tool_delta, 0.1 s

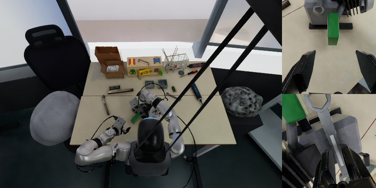R -11 938 502, -17 97 14, -73 -22 64, 14. L -107 914 334, 50 62 60, 77 -1 -64, 63. Camera 1061, -1 85 53, 100 1 0

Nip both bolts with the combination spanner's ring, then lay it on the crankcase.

R496501501499497498486 L500500500500500500501
